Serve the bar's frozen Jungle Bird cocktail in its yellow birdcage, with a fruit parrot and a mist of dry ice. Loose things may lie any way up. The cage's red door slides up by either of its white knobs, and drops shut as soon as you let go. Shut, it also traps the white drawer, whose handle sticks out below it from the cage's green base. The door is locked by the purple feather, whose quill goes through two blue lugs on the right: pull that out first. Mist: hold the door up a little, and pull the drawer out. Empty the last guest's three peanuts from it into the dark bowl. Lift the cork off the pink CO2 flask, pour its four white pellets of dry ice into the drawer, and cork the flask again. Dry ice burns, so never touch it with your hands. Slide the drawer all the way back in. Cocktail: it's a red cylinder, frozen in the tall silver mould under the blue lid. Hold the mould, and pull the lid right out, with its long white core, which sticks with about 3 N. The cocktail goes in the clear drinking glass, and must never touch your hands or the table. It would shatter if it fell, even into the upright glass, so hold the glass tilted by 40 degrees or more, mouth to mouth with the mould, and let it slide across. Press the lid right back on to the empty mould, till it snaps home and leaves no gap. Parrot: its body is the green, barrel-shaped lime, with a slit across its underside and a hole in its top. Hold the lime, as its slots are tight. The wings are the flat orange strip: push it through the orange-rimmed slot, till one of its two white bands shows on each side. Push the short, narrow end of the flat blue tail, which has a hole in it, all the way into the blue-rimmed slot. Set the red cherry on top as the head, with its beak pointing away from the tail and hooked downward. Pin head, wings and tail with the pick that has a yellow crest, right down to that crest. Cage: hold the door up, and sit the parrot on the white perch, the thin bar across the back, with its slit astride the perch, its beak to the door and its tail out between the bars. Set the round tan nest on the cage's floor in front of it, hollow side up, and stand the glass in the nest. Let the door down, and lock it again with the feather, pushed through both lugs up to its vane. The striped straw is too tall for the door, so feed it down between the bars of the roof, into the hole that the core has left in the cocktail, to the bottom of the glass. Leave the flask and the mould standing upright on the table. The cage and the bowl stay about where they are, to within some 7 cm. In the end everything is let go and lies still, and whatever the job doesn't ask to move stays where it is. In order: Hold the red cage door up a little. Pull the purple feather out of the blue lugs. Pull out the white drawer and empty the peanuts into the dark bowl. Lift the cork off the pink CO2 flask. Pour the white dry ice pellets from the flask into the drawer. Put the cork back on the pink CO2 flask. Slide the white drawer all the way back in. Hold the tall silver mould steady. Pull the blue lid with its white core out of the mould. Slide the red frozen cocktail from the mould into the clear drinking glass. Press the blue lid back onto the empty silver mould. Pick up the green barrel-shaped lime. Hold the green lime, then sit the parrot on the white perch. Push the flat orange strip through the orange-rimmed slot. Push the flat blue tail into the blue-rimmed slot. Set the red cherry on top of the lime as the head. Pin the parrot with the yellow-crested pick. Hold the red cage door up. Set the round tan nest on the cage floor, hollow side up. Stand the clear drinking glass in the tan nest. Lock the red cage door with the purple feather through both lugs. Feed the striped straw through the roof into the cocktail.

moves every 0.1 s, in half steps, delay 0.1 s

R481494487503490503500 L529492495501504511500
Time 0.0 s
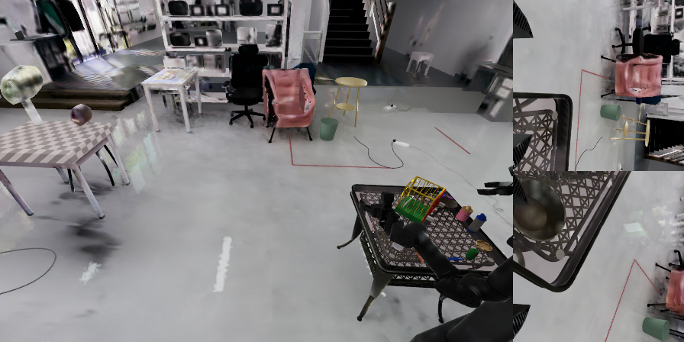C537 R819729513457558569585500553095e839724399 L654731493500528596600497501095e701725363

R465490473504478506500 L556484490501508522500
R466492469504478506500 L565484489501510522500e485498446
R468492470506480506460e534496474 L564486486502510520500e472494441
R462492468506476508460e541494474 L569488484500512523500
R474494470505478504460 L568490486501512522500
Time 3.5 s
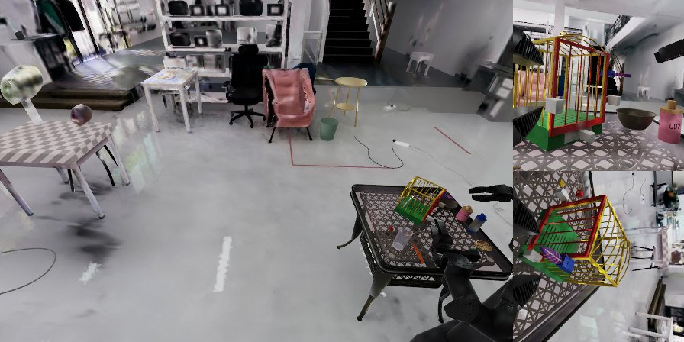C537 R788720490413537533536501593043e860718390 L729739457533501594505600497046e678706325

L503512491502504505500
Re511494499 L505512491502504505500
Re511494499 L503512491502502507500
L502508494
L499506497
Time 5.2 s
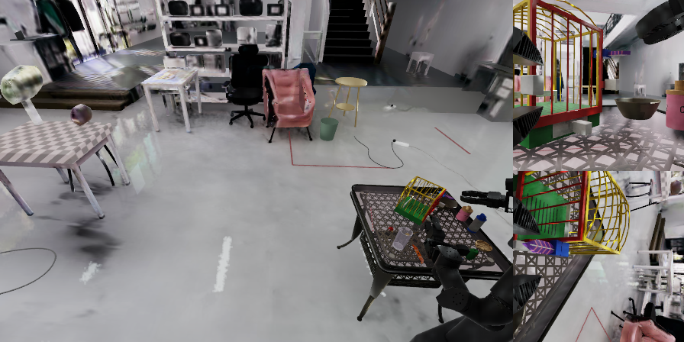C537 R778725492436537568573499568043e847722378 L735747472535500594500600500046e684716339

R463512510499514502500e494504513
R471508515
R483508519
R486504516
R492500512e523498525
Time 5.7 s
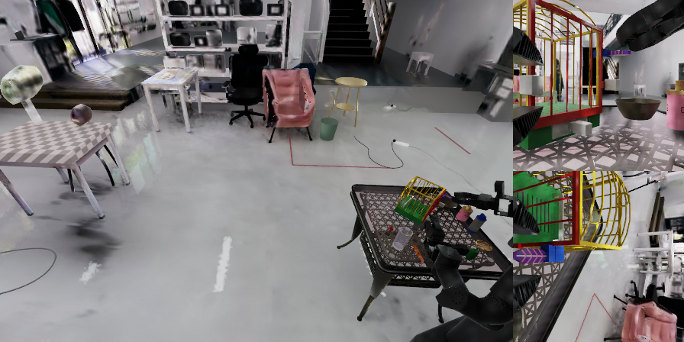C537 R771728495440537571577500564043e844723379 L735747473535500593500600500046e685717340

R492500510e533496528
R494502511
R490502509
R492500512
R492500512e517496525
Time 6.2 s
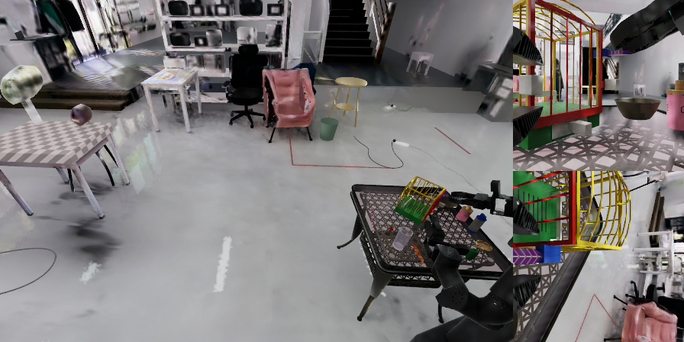C537 R769729498440537571577500564043e847723384 L735747473536500593500600500046e685717340

R495498509e524494523
R500498506 L500500500500498500460
R497496503 L500500500500498500460
R497498501 L501500498500500500466
L501502498500500500480
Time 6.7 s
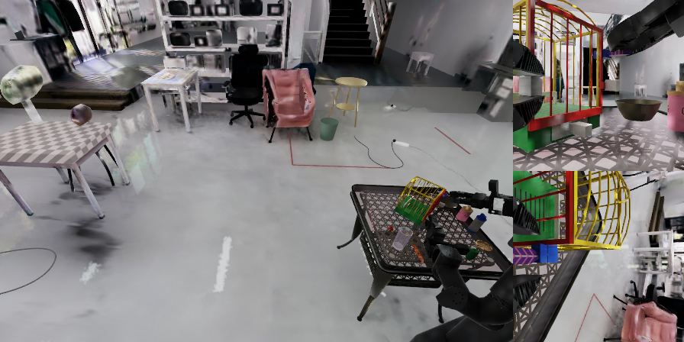C537 R768730499440537572577500564043e850723387 L735747473535500594500600500022e685717340

L501502498500500500480
L499502497500500500480
R501498503500502500460
R499498502500502500460
R498498499499500502468
R498496499501498503484
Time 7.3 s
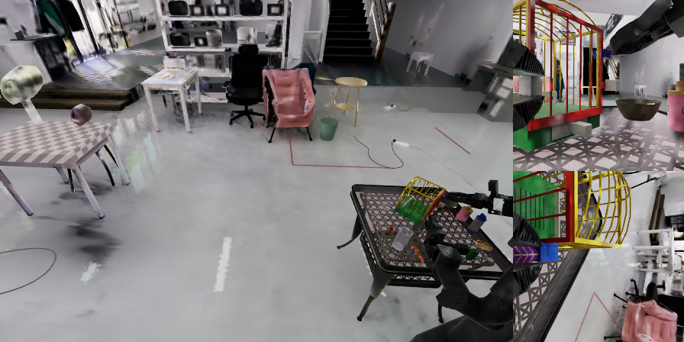C537 R769730499441537572578500563017e849723387 L735747473535500594500600500022e685717340

R498496499502498501484
R498496499500500500484
R498496499
R498496499
R497496501
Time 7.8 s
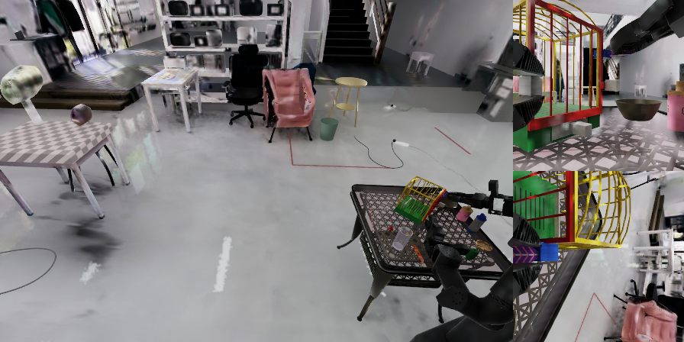C537 R769730499441537572577500563017e850722386 L735747473535500594500600500022e685717340

R497496501
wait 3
R515496480
R533496461
R540498450
R540498450
R535508442e554464441
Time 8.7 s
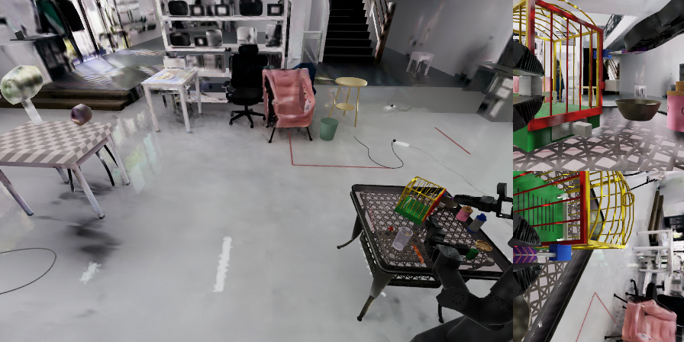C537 R775729490441536572577501563017e856719377 L735747473535500594500600500022e685717340

R531520435500498500490e558456437
R522522448
R511530451497496497490
R503534444499494497490
R499542434496492499490
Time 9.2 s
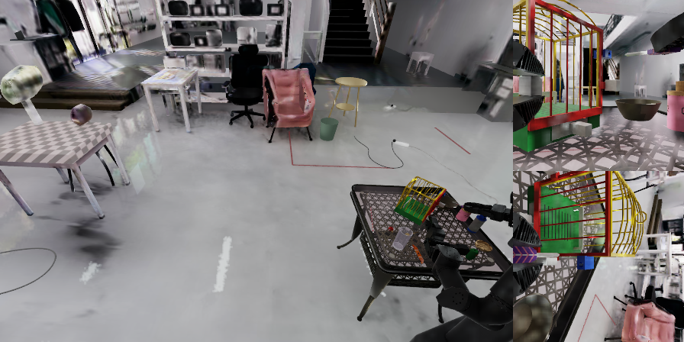C537 R779732478439535571576500565017e865711365 L735747473535500594500600500022e685717340

R499544434496492499490
R499544434499494497490
R498544434497494497490
R498546432496494499490
R499544434498494499490
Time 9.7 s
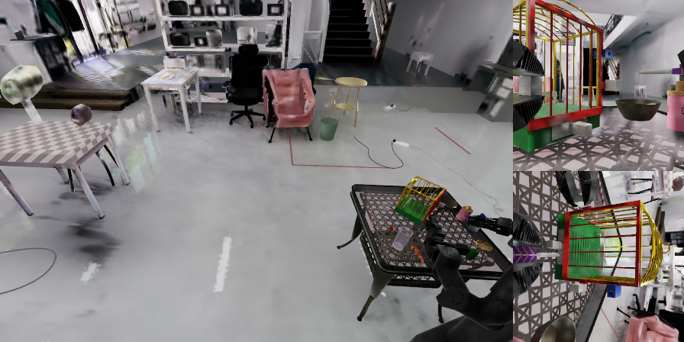C537 R778741462435536567572500569017e870702355 L735747473535500594500600500022e685717340

R499546434497494497490
R499542434497494497490
R500542432496494499490e502474471
R499544434496494499490e499476472
R499544436496494499490
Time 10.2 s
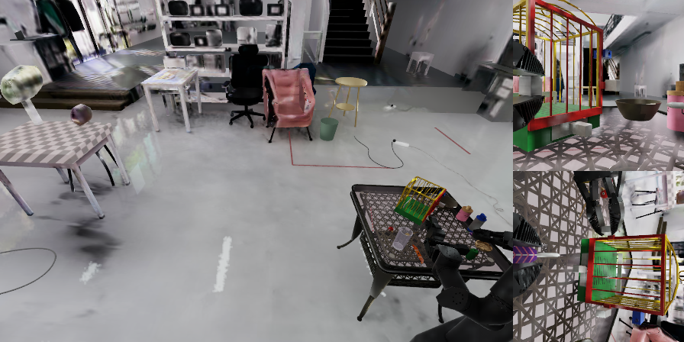C537 R778751447432536564568500573017e872695348 L735747473535500594500600500022e685717340

R499540441498494499490
R501534449499494497490
R502528458
R501526473
R502528482
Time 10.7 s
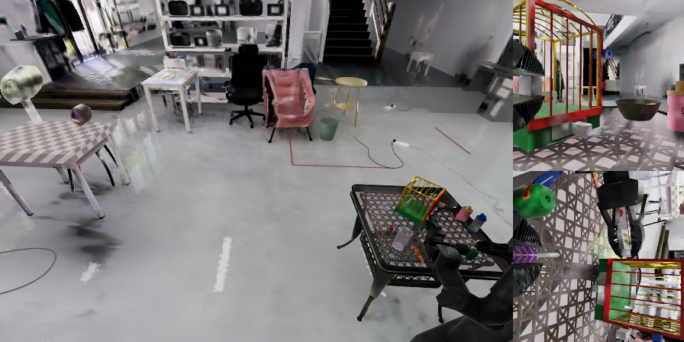C537 R777758435430537561565500576017e872692345 L735747473535500594500600500022e685717340

R501524490
R500520494
R500516494
R499512496498498499490
R501510498
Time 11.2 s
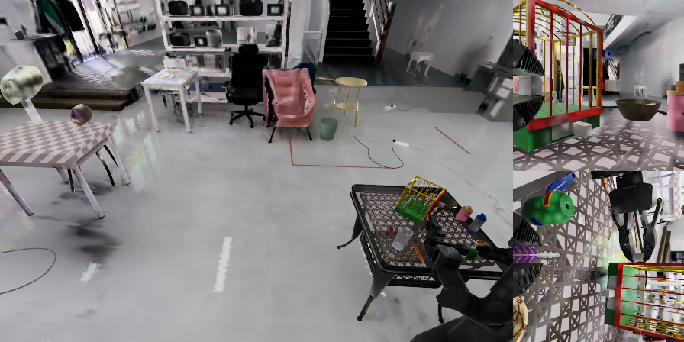C537 R777763432430538560565500576017e871694345 L735747473535500594500600500022e685717340

R501512498
R501514498
R501512498
R500506500500500500522
R501502498500500500522
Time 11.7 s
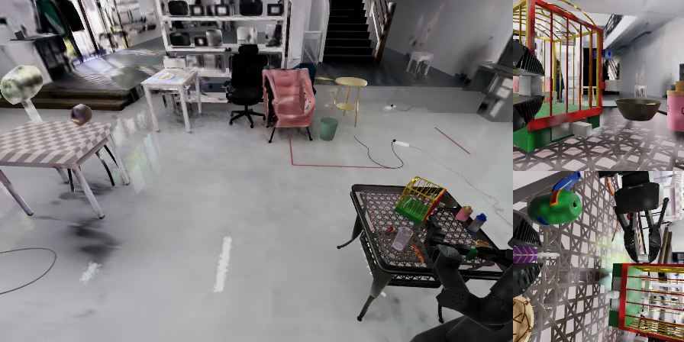C537 R777765432430538560565500576018e871695346 L735747473535500594500600500022e685717340

R501500498500500500519
R501502498500500500508
hold
hold
hold
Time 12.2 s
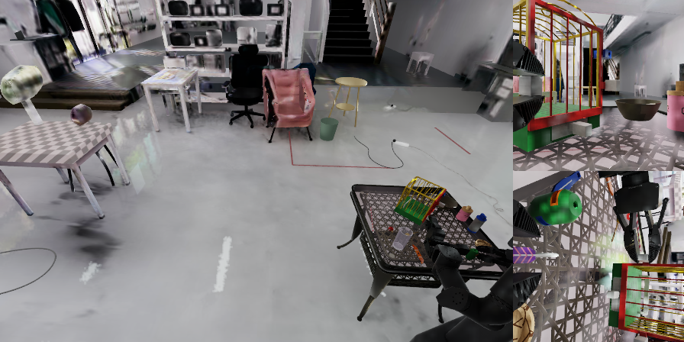C537 R777766432429538560565500576038e871694346 L735747473535500594500600500022e685717340

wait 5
R519490483 L500492500
R539480467 L500484500
R531472485497504497500 L500478500
R511466512496508494500 L500474500
R485470543499508497500 L500480500
R472486558498506499500 L500488500
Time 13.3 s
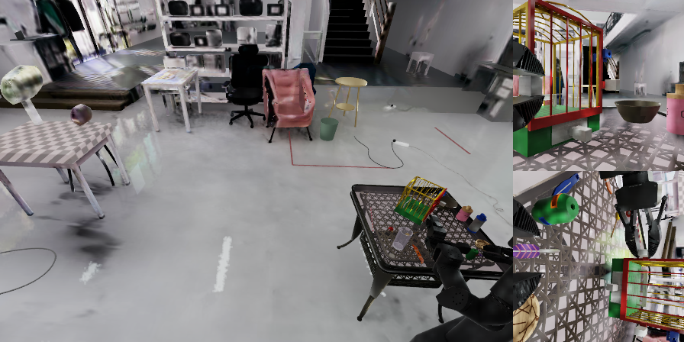C537 R782760431433541562567500574038e873689343 L735745473535501594499600499022e684716339

R466490562 L500492500
R464490562500504500500 L500492500
R463494563 L500492500
R464490562500504500500 L500492500
R465492564 L500492500
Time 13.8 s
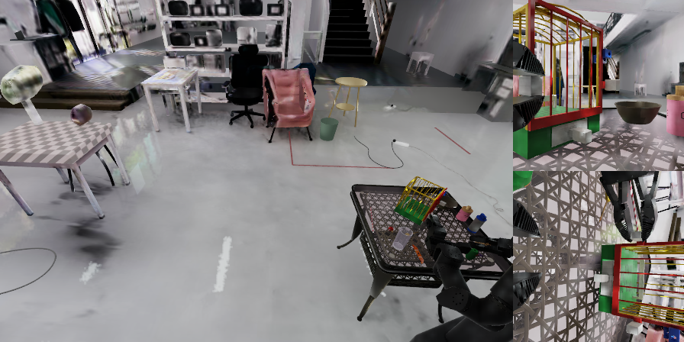C537 R774760446436543563570500571038e866700348 L735744473535501594500600499022e684716339

R463492565500502500500 L500494500
R466494562500504500500
R466494560e479544556
R466496562500502500500e482542564
R469496559501502498500
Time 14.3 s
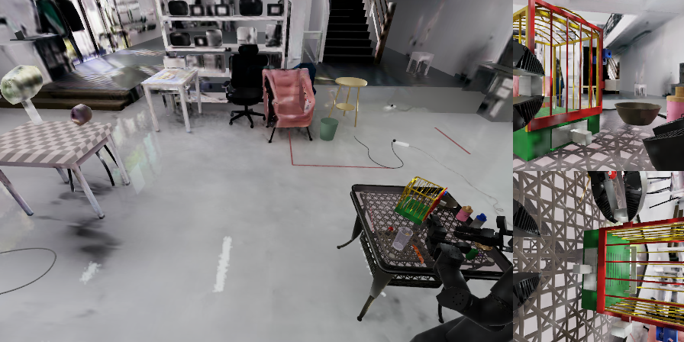C537 R765759461438544565573501569038e858712358 L735744473535501594500600499022e684716339

R479496535
R484496528500504500500
R484500528499504497500e493516540
R482496528498504499500e499516546
R488498523
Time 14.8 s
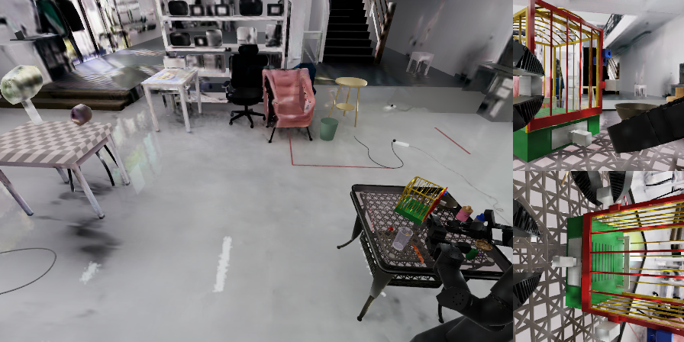C537 R760759471441546567575501566038e854718368 L735744473535500594500600500022e684716339

R490500518499502497500
R492500516
R491496514e503506527
R494500513e507504528
R494500511501502498500
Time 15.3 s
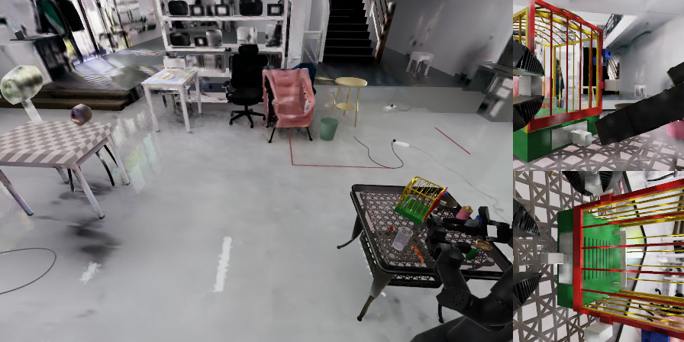C537 R758759475442547567576500565038e852720374 L735743473535500594500600500022e684716339

R494500511
R493498508e504502520
R498500506e509500518
hold
hold
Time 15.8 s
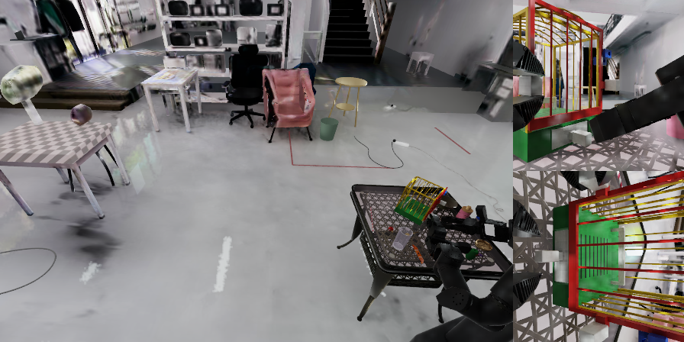C537 R757759477444547568577500564038e852721378 L735743473535500594500600500022e684716339

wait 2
R489510513
R481518525
R479516524
R483512519
R486510516e500504532
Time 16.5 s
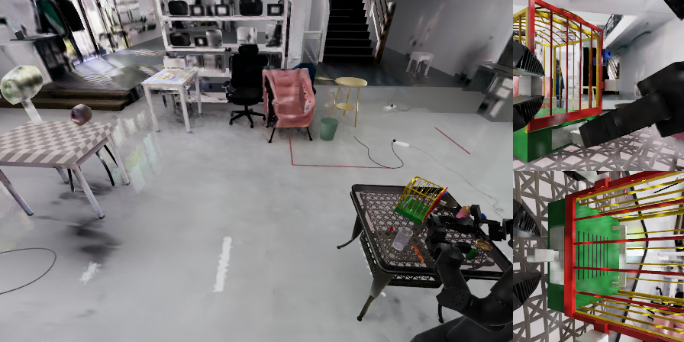C537 R754762481444547568577500564038e850722381 L735743473535500594500600500022e684716339

R488508515e505502534
R494508513
R494504504
R496504505
R493504508
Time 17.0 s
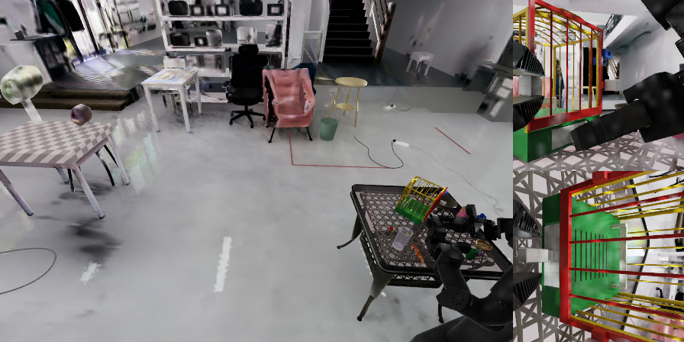C537 R752764484444547568577500564038e849723386 L735743473535500594500600500022e684716339

R490504509e502500524
R491504507e506498525
R495504507
R497502501500500500462
R500500500500500500462
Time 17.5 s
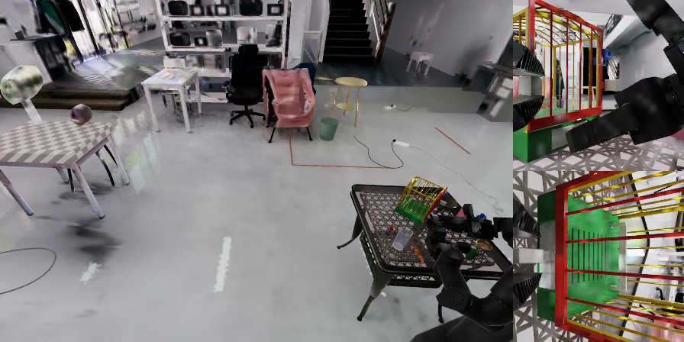C537 R750765485443547568577500564028e849723390 L735743473535500594500600500022e684716339

R500500500500500500473
R499500497498500499485
R498500499498500499485
R500500500500500500485
hold
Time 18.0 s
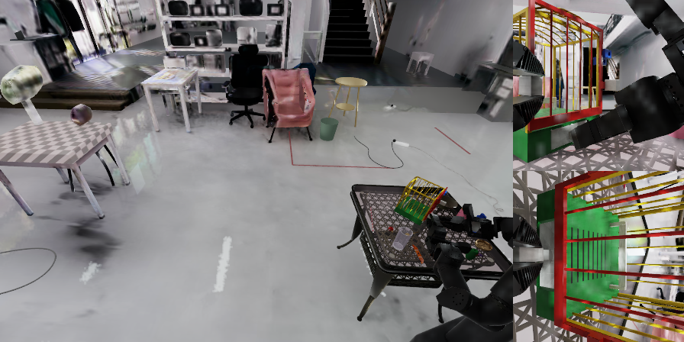C537 R750765486444547568577500564016e849723390 L735743473535500594500600500022e684716339

hold
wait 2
R516500478
R533500459
R540502450
R540500450
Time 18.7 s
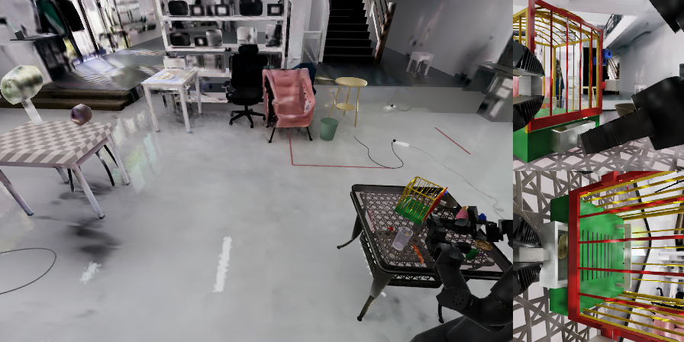C537 R754765480444547568577500564016e854721386 L735743473535500594500600500022e684716339

R540500450
R540500450
R537500454
R531500460
R526500469
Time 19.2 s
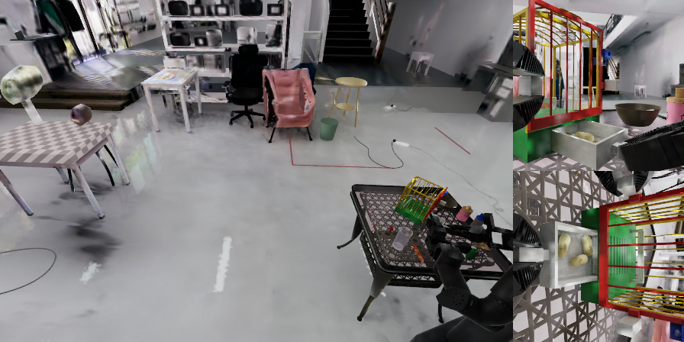C537 R764765468444547568577500564016e864715377 L735743473535500594500600500022e684716339

R514500484
R511500487
R513500486
R513500486
R512498489
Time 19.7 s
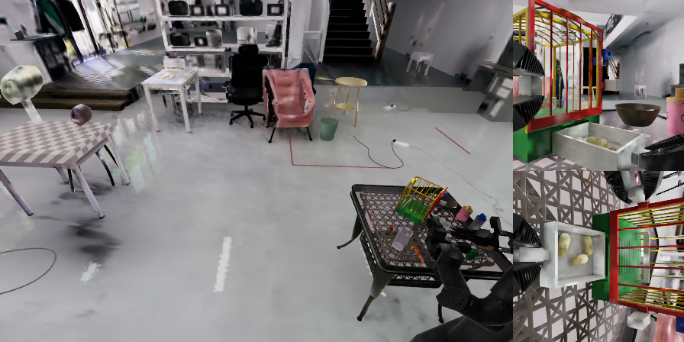C537 R768765463444548567577500564016e869712373 L735743473535500594500600500022e684716339

R511498491
R511498493
R509498493
R509498493
R508498496
